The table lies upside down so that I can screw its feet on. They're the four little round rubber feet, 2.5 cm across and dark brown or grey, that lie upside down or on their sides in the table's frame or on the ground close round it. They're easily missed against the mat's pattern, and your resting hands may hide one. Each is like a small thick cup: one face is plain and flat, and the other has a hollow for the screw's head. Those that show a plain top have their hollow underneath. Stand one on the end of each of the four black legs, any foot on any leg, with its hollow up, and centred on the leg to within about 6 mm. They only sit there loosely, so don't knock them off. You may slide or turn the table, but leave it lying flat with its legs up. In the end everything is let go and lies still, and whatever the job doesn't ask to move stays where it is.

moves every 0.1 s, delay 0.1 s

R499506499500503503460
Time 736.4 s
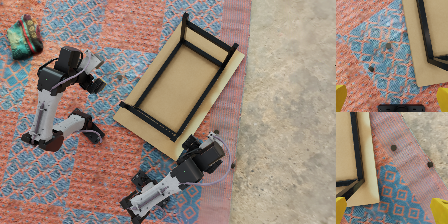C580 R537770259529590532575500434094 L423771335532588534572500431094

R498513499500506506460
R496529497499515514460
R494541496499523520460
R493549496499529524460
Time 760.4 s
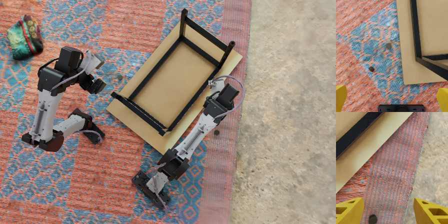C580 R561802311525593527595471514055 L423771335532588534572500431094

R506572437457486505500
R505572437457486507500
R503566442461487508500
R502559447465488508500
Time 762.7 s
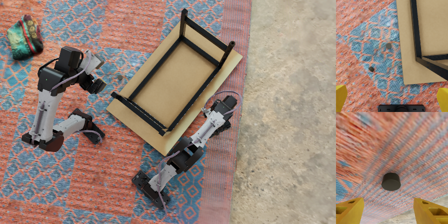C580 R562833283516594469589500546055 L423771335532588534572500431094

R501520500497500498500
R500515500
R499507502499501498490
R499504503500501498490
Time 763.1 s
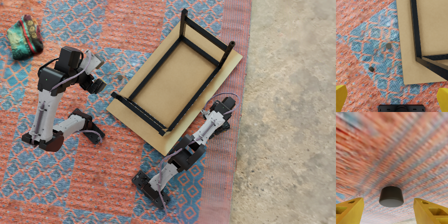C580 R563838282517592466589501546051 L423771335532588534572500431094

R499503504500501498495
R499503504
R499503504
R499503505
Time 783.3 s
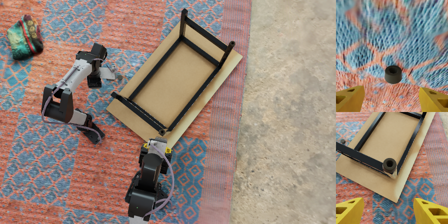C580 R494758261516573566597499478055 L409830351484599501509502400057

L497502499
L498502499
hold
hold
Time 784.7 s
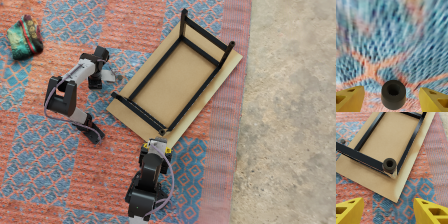C580 R494758261516573566597499478055 L406839351477597498510501400052

L503500499500500501494
L504500499
L504499500
L504499500
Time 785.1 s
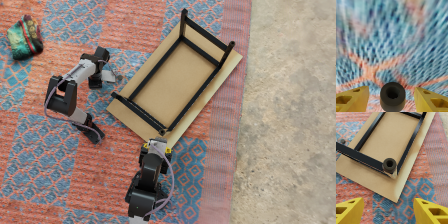C580 R494758261516573566597499478055 L406839351477597498510501400046

L503499501501500500492
L502499501501500500492
hold
hold
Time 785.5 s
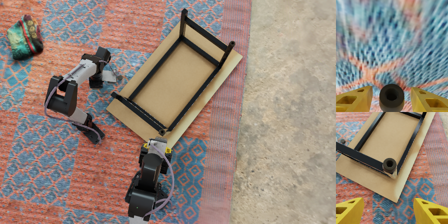C580 R494758261516573566597499478055 L407839351476597499510501400039

hold
hold
L500499501500500500472
L500499501500500500472
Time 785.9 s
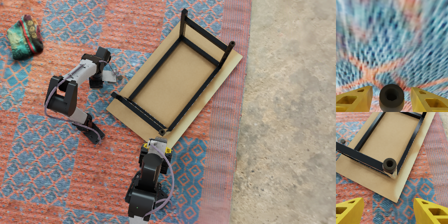C580 R494758261516573566597499478055 L407839351476597499510501401032

L501499501500500499487
L501499502500500499488
L501499502500500499488
L501499502501500499488
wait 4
L505492504502499498490
L510486507503499497490
L527473516508496490490
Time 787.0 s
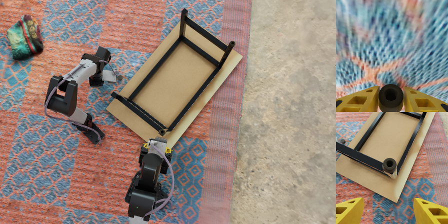C580 R494758261516573566597499478055 L407838352477597499510502401024

L544463523512494484490
L557456529515492479490
L562454529514491476490
L563455527512490475490
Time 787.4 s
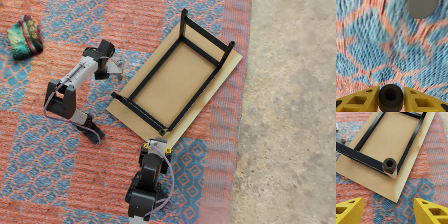C580 R494758261516573566597499478055 L422825362493599514516515402024

L564454525511490474490
L564454524510490473490
L565454526510490473490
L565454525508491472490
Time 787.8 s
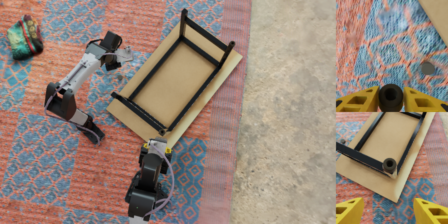C580 R494758261516573566597499478055 L441810372516594530529525407024

L565457525506491473490
L564459523504492473490
L564459523503492473490
L563458523502493473490
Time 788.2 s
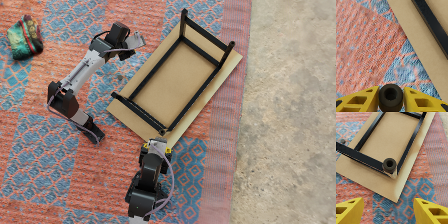C580 R494758261516573566597499478055 L461795382539581543543526413024

L563457524502493473490
L562457524502494473490
L562458523502495473490
L560458522501496473490
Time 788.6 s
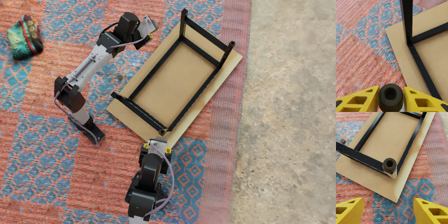C580 R494758261516573566597499478055 L479782391555565552553521418024

L559460521500497473490
L551466517499497476490
L544473514499498479490
L532483509498499485490
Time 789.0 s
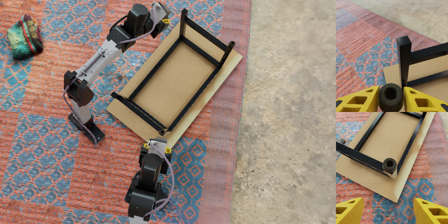C580 R494758261516574566597499478055 L498767400569542558561509421024

L523490506498500490490
L514497502498500494490
L510499500498501496490
L508501499
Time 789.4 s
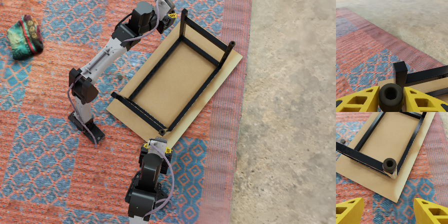C580 R494758261516574566597499478055 L503764402572537559563503422024

L507502499
L507503499
L506504499
L506503499
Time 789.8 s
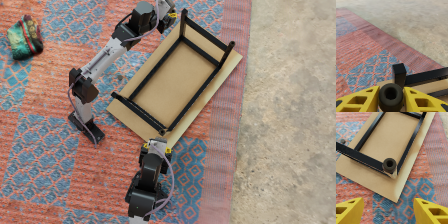C580 R494758261516574566597499478055 L503764402572537559563502422024

L504501499
L502499499
hold
hold
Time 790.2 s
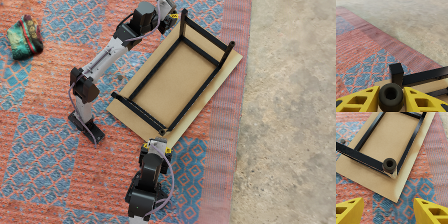C580 R494758261516574566597499478055 L504765401573537558562501421024

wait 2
L505499503502500499490
L511498506503500497490
L520501511504500495490
L525507515504499494490
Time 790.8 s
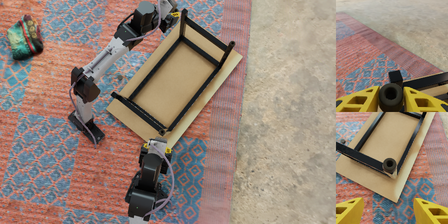C580 R494758261516574566597499478055 L508762403575530559561502421024

L523512514504499493490
L518515512503498494490
L509516509502498496490
L504522507500498498490
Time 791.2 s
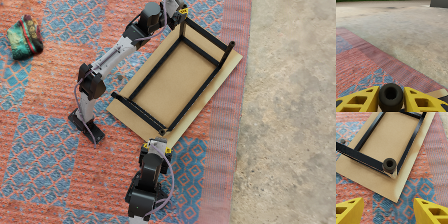C580 R494758261516574566597499478055 L516760407579516560560502420024

L501530505498498500490
L500535504497498502490
L499534504496498503490
L499530503496498504490
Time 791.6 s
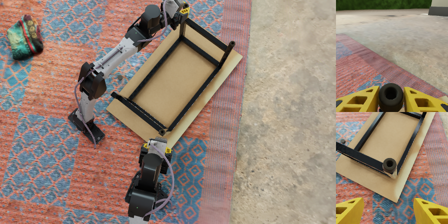C580 R494758261516574566597499478055 L517763408579512560560502420024

L498525503497498504490
L498523503497498503490
L498522502497498503490
L498522502496498504490
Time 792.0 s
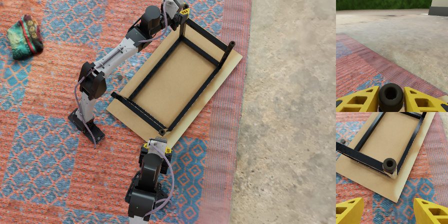C580 R494758261516574566597499478055 L517764408579512560560501420024

L498522502496498504490
L498516502497498503490
L498512502498498502490
L499507501
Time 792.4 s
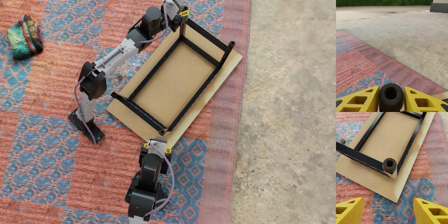C580 R494758261516574566597499478055 L517768408578515561561501421024

L500504501
hold
hold
hold
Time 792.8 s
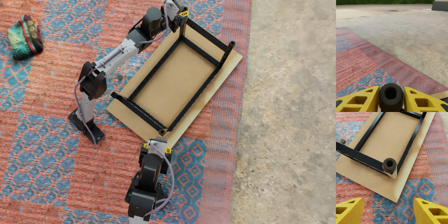C580 R494758261516574566597499478055 L516769408577516561562501422024

L500499500500500500533
L500499500500500500533
L500498500501500500521
hold
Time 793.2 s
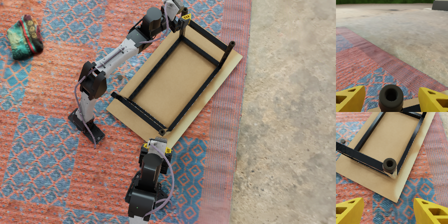C580 R494758261516574566597499478055 L516770408577517561562501422055

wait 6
L494496496499500501500
L487494491497500503500
L471505482490498510500
L455508473485497514500
L444503468484496515500
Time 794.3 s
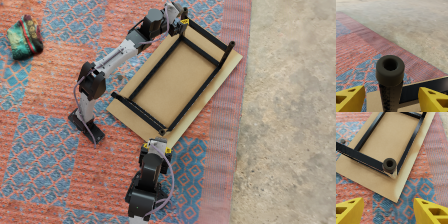C580 R494758261516574566597499478055 L511781403573538557563498422055

L441501467485495515500
L439510471484493516500
L440521474483492517500
L441529475482492518500
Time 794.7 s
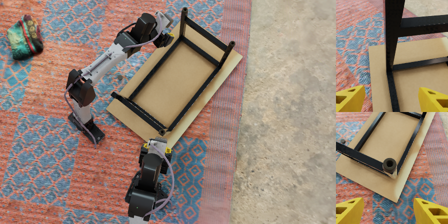C580 R494758261516574566597499478055 L493789389558566547566494426055

L442531474481492518500
L442529474482492518500
L442527473482492518500
L441527472482492519500
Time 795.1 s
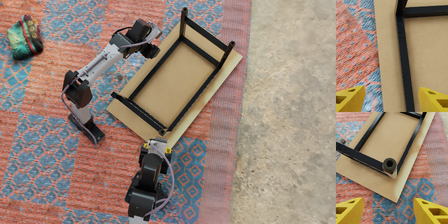C580 R494758261516574566597499478055 L474805377535589528572494431055

L442527472482492519500
L443528472481492520500
L443531472480492520500
L445536472479493521500
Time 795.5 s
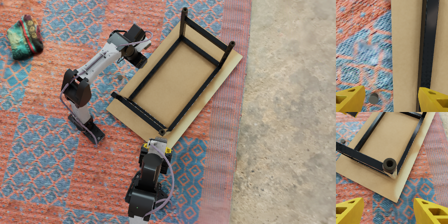C580 R494758261516574566597499478055 L456814365511599506578496437055

L446542472477493523500
L452539475479494521500
L458533479483494517500
L470522487489495511500
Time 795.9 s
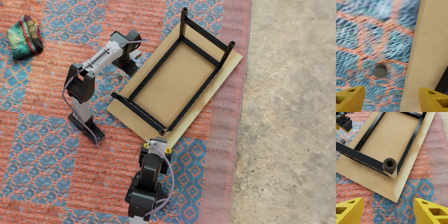C580 R494758261516574566597499478055 L442826355488598482581499442055

L479515491493496508500
L487508495496497505500
L490504496497497503500
L491502497498497502500
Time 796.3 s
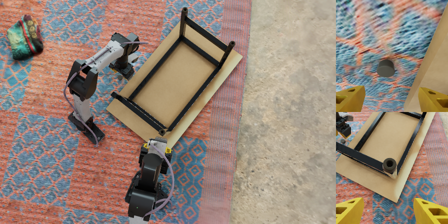C580 R494758261516574566597499478055 L439829354483596478582501442055

L492501498498497502500
L492500498499497502500
L492500499499497502500
L493500498
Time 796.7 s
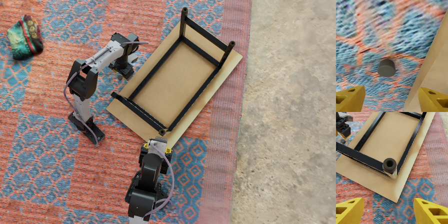C580 R494758261516574566597499478055 L438830353482596477582501443055

L496500499
L498499499
hold
hold
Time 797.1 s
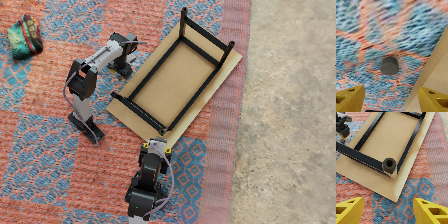C580 R494758261516574566597499478055 L437830353482595476583502445055

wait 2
L499506500498500501500
L498512500496500502500
L497520500495500503500
L498526500495501503500
L500522501497501502500
L500516501
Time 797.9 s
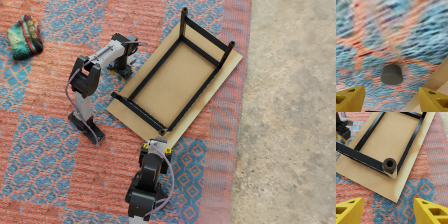C580 R494758261516574566597499478055 L435836353479593471584502445055

L501509501499501500490
L501506502500501499490
L501505502500501499495
L501505501
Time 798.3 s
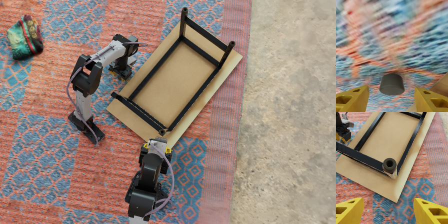C580 R494758261516574566597499478055 L435837353478593470584502445047

L501505501
L502504501
L501504501499501500492
L501503500499501500492
